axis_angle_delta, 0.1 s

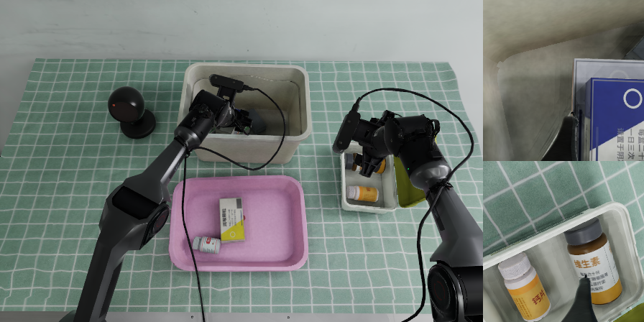R 405 -286 167, 40 -4 -92, 84 -38 38, 57. L 545 33 80, 47 -14 -87, -32 -95 -1, 62. Camera 5 -3 862, 46 0 -89, 0 -100 0

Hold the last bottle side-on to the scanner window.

right position: 0.0 0.0 0.0; rotation: 0.98 0.22 0.05 0.1; gripper: 5.7
left position: 0.0 0.0 0.6; rotation: -0.64 -0.76 -0.01 0.6; gripper: 6.2
